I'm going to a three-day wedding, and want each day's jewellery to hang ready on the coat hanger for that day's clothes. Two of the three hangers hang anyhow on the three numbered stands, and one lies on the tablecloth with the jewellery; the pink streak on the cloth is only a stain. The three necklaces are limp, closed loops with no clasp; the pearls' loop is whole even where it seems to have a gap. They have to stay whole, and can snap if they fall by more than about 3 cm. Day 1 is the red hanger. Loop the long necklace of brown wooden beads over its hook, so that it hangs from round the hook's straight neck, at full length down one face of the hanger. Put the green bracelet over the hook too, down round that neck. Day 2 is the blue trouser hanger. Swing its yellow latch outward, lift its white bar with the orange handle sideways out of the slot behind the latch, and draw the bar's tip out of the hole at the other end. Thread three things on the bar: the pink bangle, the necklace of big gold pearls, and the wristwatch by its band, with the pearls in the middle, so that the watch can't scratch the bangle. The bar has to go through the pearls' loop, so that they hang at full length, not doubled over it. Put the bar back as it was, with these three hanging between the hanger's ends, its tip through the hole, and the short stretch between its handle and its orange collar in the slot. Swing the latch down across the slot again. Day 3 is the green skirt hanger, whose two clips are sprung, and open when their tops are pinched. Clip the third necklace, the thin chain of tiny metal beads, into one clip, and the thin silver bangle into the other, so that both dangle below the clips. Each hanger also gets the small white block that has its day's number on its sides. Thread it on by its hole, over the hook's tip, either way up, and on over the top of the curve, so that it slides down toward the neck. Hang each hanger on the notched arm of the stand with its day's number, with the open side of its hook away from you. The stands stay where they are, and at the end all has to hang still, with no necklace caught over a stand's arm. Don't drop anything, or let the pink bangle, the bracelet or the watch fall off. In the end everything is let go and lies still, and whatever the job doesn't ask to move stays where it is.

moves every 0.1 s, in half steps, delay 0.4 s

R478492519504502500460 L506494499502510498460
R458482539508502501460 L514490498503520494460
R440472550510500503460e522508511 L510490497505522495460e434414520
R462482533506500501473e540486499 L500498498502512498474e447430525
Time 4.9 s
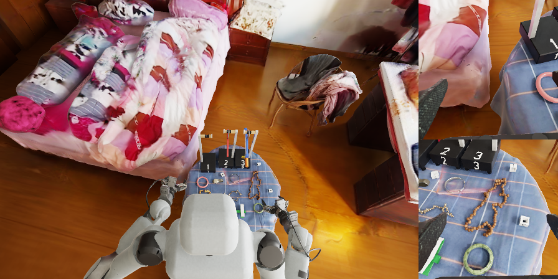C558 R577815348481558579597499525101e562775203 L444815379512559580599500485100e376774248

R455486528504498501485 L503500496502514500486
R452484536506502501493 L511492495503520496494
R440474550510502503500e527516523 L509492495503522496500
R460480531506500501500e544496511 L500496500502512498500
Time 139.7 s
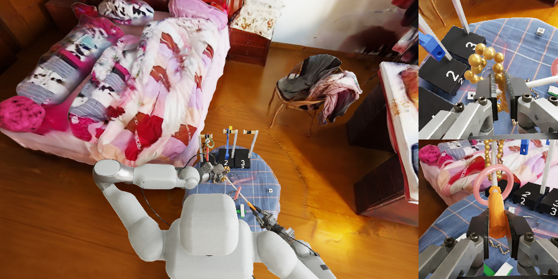C558 R547805332438524575577501564018e608726210 L518794375559570539552504415008e386713342

L520506467
L519504472
L519504475
L522504467
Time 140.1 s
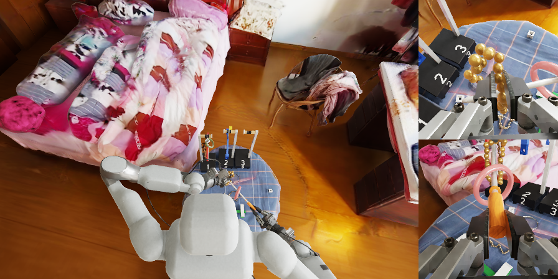C558 R547805332438524575577501564018e608726210 L525794366559570539552504415008e392714346

L513504478
L508510485
L503516490
L501520490
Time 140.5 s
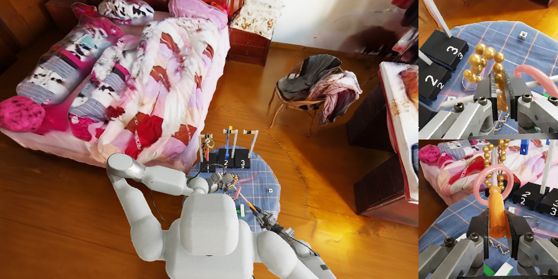C558 R547805332438524575577501564018e608726210 L528794362559570539552504415008e396715349

L501520490
L503518490
L503518492
L501514494
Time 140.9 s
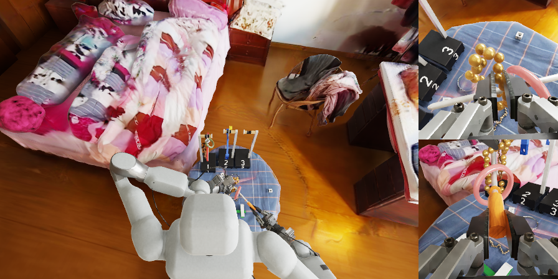C558 R547805332438524575577501564018e608726210 L529796360560570539552503415008e398716350

L500510496
L498504498
hold
hold
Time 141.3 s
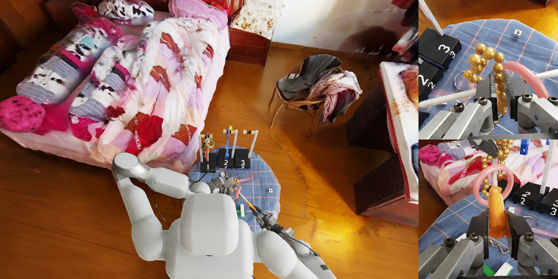C558 R547805332438524575577501564018e608726210 L530799358560570539552503414008e399718351

hold
hold
hold
hold
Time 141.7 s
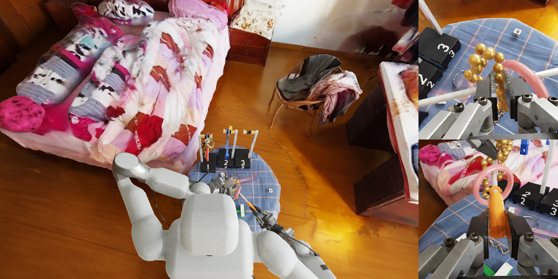C558 R547805332438524575577501564018e608726210 L530799358560570539552503414008e400718351

hold
hold
hold
hold
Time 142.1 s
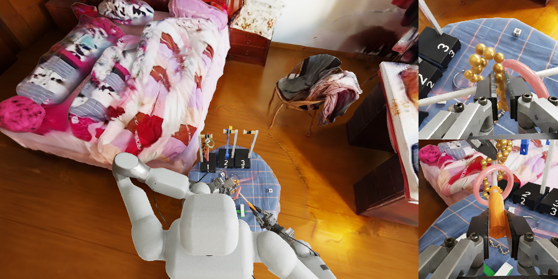C558 R547805332438524575577501564018e608726210 L530799358560570539552503414008e400718351

hold
hold
hold
hold
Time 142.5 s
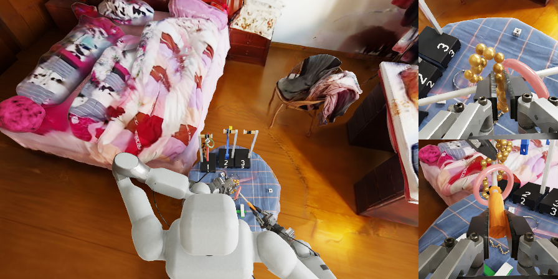C558 R547805332438524575577501564018e608726210 L530799358560570539552503414008e399718351

hold
hold
hold
L500500500500502498515
L500500500500502500515
L498502502500500500512
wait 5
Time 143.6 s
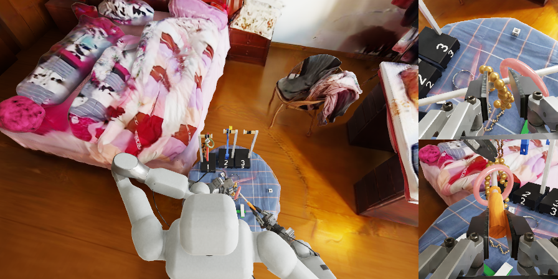C558 R547805332438524575577501564018e608726210 L529799358560570538551503414022e399718351

hold
L466474488498502502500
L433450476497506504500
L436476502495512507500
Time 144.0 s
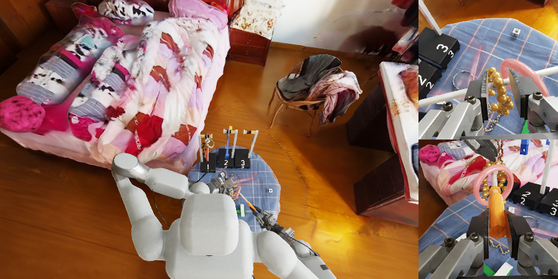C558 R547805332438524575577501564018e608726210 L529799358560570538551503414022e397717350

L453520526493516509500
L454548548492514513500
L468532536495508509500
L472532538497506506533e501474496
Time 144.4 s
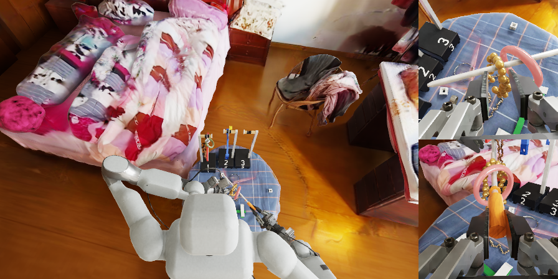C558 R547805332438524575577501564018e608726210 L521795355561573532545501411022e390714344

L470544534495512507533e508474501
L461556547495512511524
L474540535497508506507
L478540533499506504500
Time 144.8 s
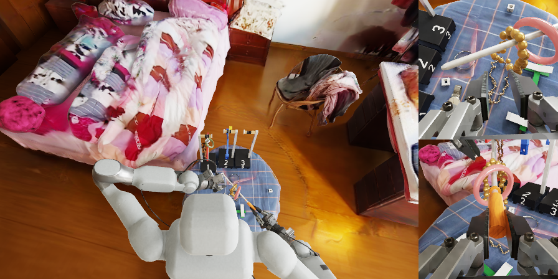C558 R547805332438524575577501564018e608726210 L515802360559577523537499407030e385711340

L476550531499510504500e516496512
L468564538497510504500e520500516
L476544531499506504500
L478544531500504502500
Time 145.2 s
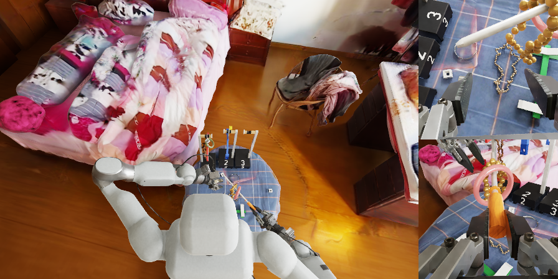C558 R547805332438524575577501564018e608726210 L509811367557580516530498405054e386709341

L481552528500508500500
L472566536498508502500
L481546527
L483546528502502500500
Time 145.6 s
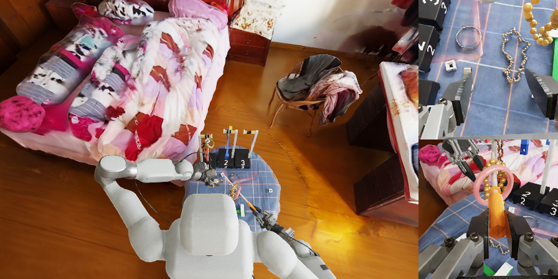C558 R547805332438524575577501564018e608726210 L504822374557581511523497403054e389710343

L485554528501506496500
L478566531502504498500e505548507
L481548527e500538504
L490536519501502496500
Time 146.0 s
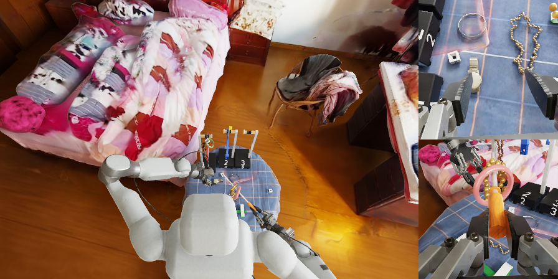C558 R547805332438524575577501564018e608726210 L501830379558581509519498402054e390714345

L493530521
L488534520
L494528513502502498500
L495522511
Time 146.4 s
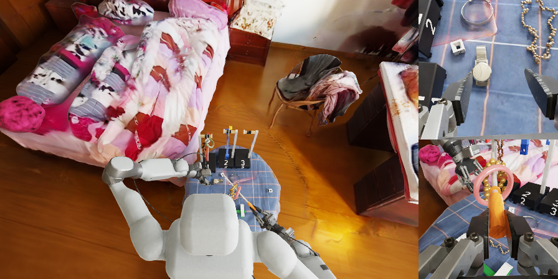C558 R547805332438524575577501564018e608726210 L498840383560580508516498401054e391721346

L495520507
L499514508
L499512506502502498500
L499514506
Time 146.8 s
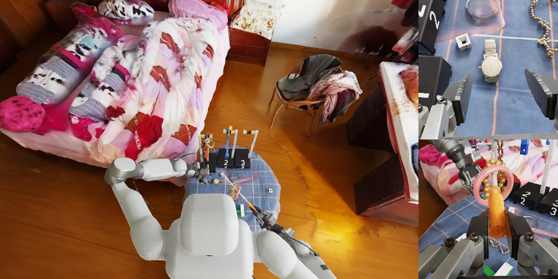C558 R547805332438524575577501564018e608726210 L496846386561579509516499401054e392724347

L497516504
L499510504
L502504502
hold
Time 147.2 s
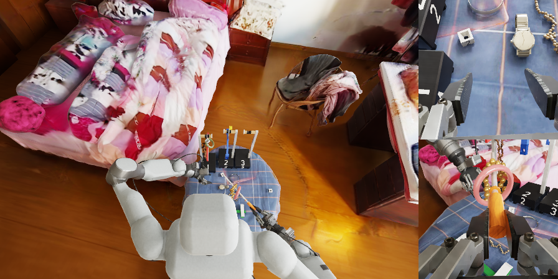C558 R547805332438524575577501564018e608726210 L495849388562578509515499401054e393726347

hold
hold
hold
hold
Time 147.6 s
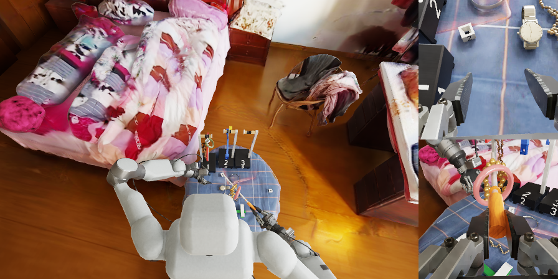C558 R547805332438524575577501564018e608726210 L495850388562578509515499401054e394728348

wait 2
L520504485500504500495
L542510469500506502495
L555514455498508502500
L557512453496508502500
L533506472
L530508478498504500500
L528514482
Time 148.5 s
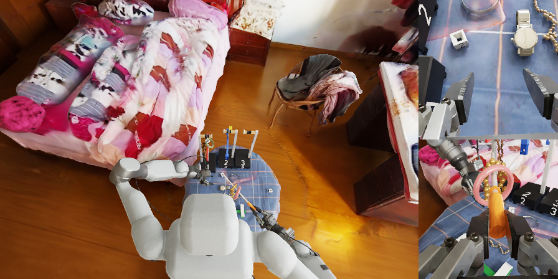C558 R547805332438524575577501564018e608726210 L501852384561579507512500401050e396729349

L534516478498504502500
L518508486
L514510496e504520500
L510516501e504524498
